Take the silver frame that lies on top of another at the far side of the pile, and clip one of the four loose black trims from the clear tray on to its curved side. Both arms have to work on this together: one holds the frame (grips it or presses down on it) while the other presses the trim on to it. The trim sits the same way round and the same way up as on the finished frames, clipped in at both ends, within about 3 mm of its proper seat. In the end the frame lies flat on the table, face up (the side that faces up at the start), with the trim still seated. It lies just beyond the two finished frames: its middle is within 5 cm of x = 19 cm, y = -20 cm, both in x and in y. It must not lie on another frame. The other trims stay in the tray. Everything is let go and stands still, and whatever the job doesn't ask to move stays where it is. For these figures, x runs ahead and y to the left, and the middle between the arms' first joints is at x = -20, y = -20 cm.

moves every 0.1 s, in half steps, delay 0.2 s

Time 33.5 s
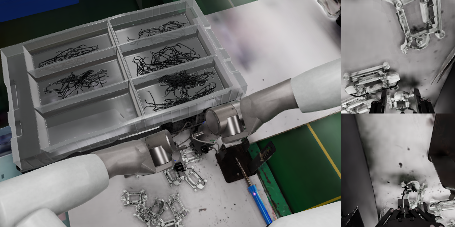C563 R516717334474596509532517407002e595603327 L509723326525594522470486594049e440615271

R502504498
R502504498
R502504498
R502504498
R502504498
R502504498
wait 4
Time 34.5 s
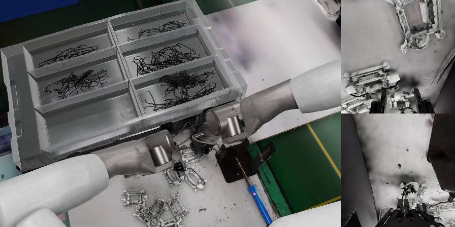C563 R517717333475596509532517407002e595604327 L509723326525594522470486594049e440615271

R498500500
R494502499
R492502499
R492500499500502500500e509524508
R492500499e513528508
R490500496498504502500
R492500499
R491500503500504502500
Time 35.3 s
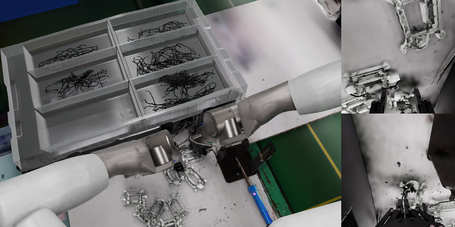C563 R515718333475596509532517407002e595607328 L509723326525594522470486594049e440615271

R492500501
R494500499
R496498499e506512503
Re506512503
hold
